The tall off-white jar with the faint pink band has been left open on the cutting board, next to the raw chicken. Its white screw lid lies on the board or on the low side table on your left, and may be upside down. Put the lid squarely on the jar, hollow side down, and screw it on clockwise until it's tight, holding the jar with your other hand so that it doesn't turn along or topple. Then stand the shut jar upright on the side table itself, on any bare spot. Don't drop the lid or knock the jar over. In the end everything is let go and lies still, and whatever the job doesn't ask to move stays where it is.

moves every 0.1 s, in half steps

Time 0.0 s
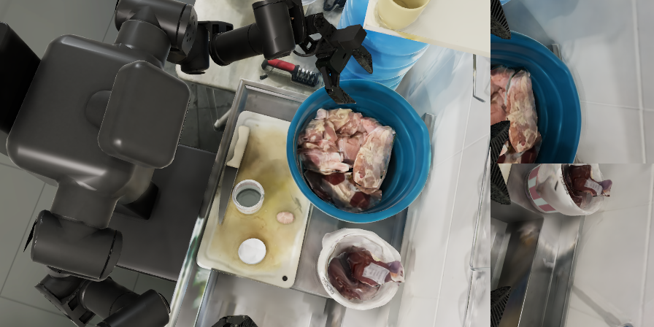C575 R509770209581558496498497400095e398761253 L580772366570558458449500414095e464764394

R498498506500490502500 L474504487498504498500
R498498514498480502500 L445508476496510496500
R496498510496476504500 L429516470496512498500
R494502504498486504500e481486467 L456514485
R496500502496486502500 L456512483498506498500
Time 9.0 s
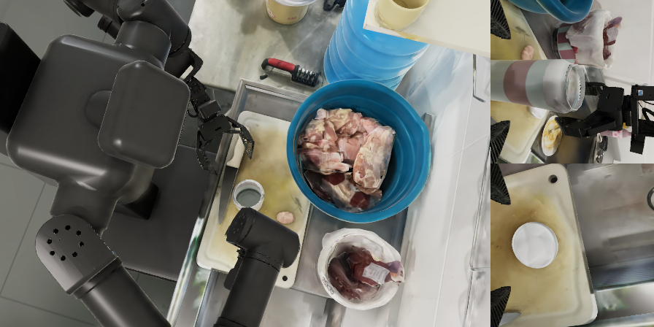C575 R502810270499600500410500544095e476710214 L494796316545535418412500452095e405732415

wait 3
L511508472
L522514445
L519506457
R494528492e502482496 L521508459
R490550484e500486494 L523518455
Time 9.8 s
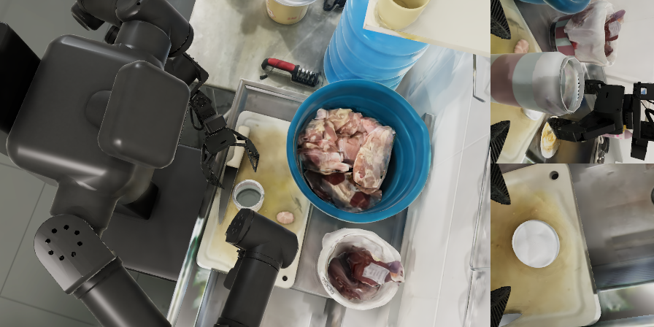C575 R502812271500600501411499545095e477709214 L497799308545535418412500452095e407739411

R491540476 L521508459e528536487
R496532486 L519508467e530528493
R498534492 L515512470
R490536494 L515510472
R492530498 L513508478
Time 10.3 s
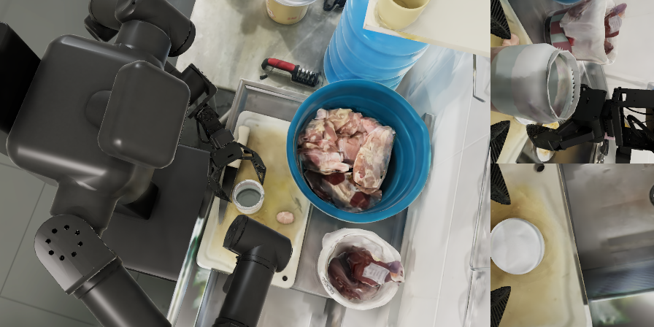C575 R501822267500600500410500544095e476710214 L502801299545535418412500452095e413747407

R494524498e502500502 L509508482
R496518500e504498502 L508506486e522514503
R500512496 L508504488e524510507
R502512500 L504506490
R498512500 L504506490
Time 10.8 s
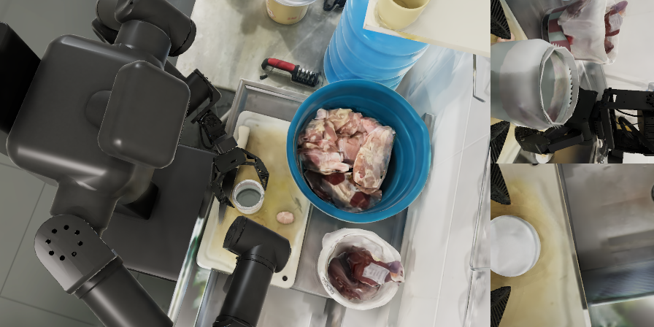C575 R501826267500600500410500544095e477711215 L504803296545535418412500452095e417750407

R496512500 L504506492
R498510500 L506504492
R498510500 L504504492e514506504
R496508500500500500480 L502502496498500500480e512504506
R496504500500500500480 L500502498500502500480
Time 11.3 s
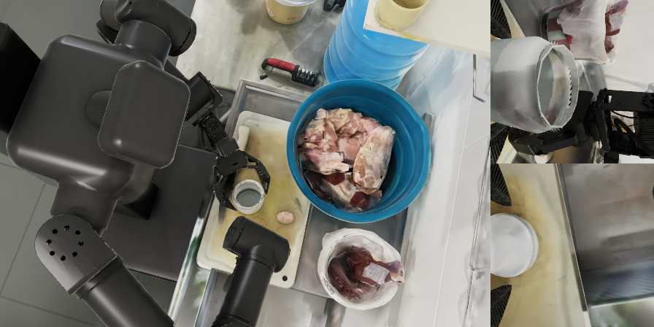C575 R501827267500600500410500544093e477712215 L505803294545534418412500452093e419751407

R498502500500500500483 L500502500500500500483
R498502500500500500492 L500500500500500498492
hold
hold
hold
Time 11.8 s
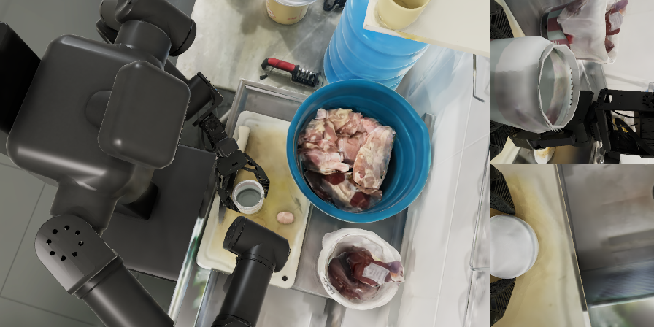C575 R501827267500600500410500544077e477712215 L505803294545534418412500452079e419751407

R498502500500500500480 L500500500500500500479
R498502500500500500480
R498502500500500500481
R498502500500500500481
R498502500502500500481
hold
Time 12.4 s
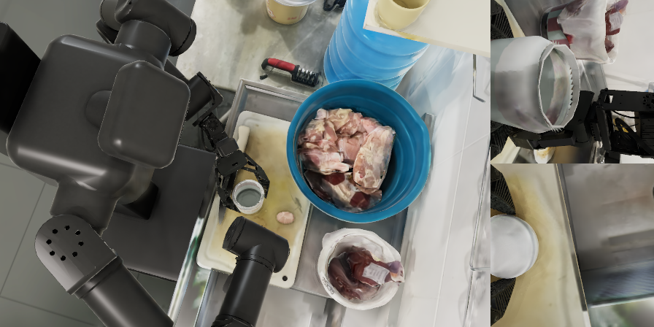C575 R501827267500600500410500544077e477712215 L505803294545534418412500452079e419751407

hold
hold
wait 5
R498472500
R498440500500498500490
R508416498500494496490
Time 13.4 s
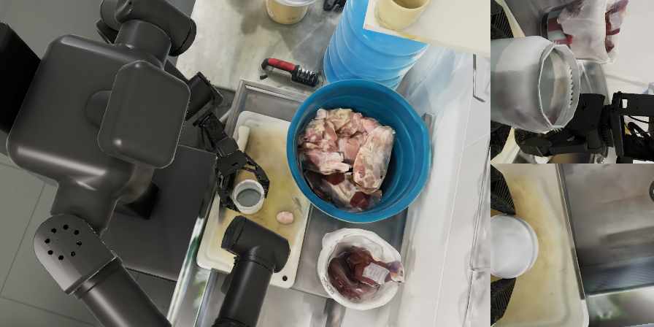C575 R499820268499600500410499543077e477708214 L505803294545534418412500452079e419751407

R512412498500492496490
R510410498500490498490
R512408500500486498490
R512408500500478496490e504414496
R512408500500474496490e502404498
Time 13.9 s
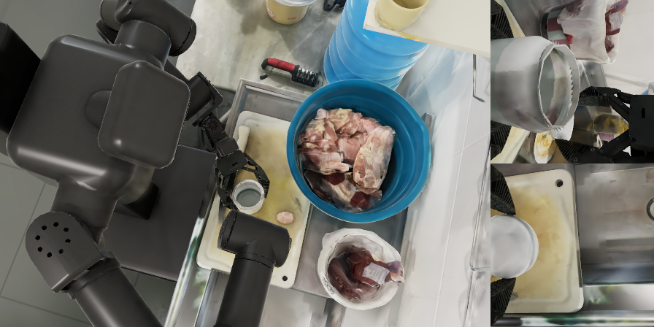C575 R499799268498600501405498530077e477693211 L505803294545534418412500452079e419751407

R514410494498470494490
R512414498498468494490
R506422504498466496490
R508428510500466496490e486418506
R505440518500464498490e490424514
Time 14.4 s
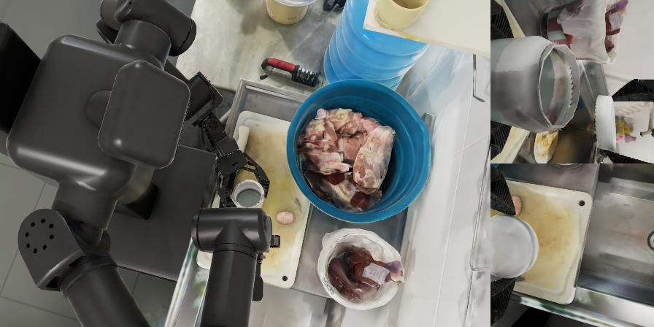C575 R499781270499600501400498504077e475675211 L505803294545534418412500452079e419751407

R507448522498464496490
R503462534498464496490
R501470542498464498490
R497480550498464498490
R500486554500464498490
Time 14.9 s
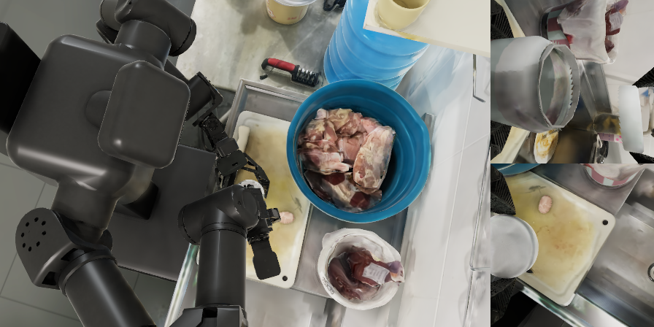C575 R500772279500600500404500473076e477664218 L505803294545534418412500452079e419751407

R496494560500462500490
R498498558498462498490
R498504556498466498490
R497508548500472500490
R497508540500478500490
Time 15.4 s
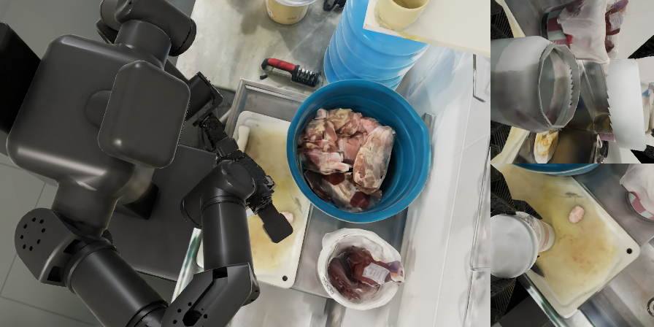C575 R499772295500600500417500444076e483661229 L505803294545534418412500452079e419751407

R497506520500488500490
R497506518500490500490
R499506520500490500490
R499508520500488500490
R498506516500490500490
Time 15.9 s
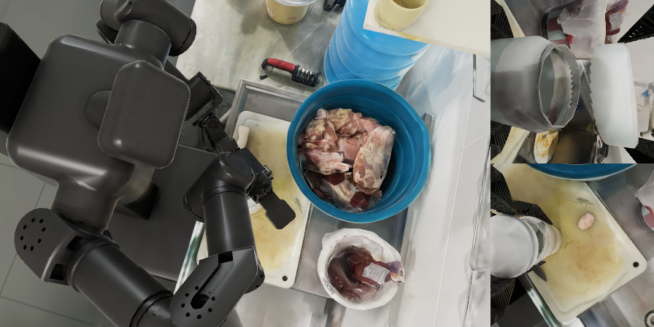C575 R498774299500600500423500436076e485661233 L505803294545534418412500452079e419751407

R498506512500494500490
R498504512500494500490e510518504
R498504512500494500490e510520502
R496504514500494502490
R498504514500494500490
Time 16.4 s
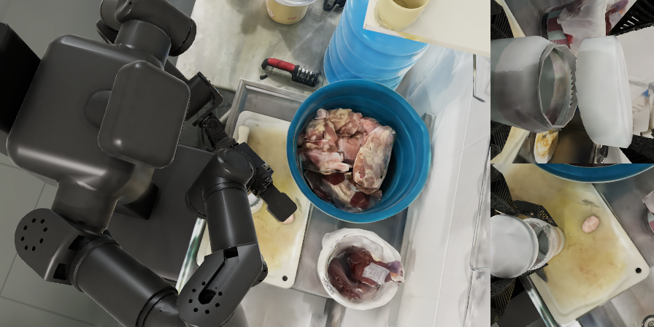C575 R498775302500600500427500432076e487663235 L505803294545534418412500452079e419751407

R500502510
R500502504
Re502510494
hold
hold
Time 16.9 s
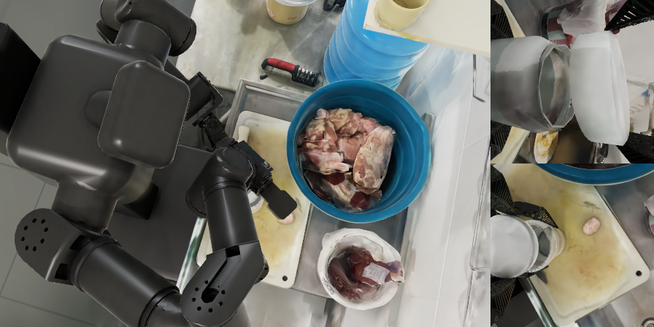C575 R498775303500600500428500431076e488664235 L505803294545534418412500452079e419751407

hold
hold
R502502498
R504506496
R504508494
R506508492
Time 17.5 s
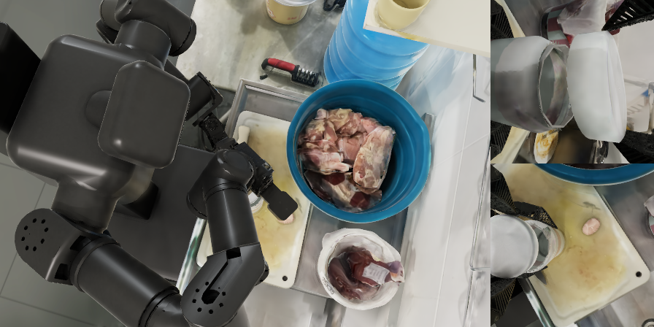C575 R499776302500600500428500431076e488665235 L505803294545534418412500452079e419751407

R506508492
R504510494e502520490
R502512498e504524490
R496514502
R498508500
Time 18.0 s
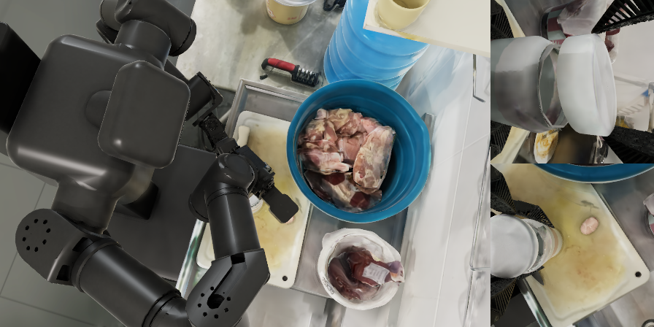C575 R499778301500600500428500431076e488668233 L505803294545534418412500452079e419751407

R500508500
R500510500
R500512500
R500510498e504518494
R500510498e504520494
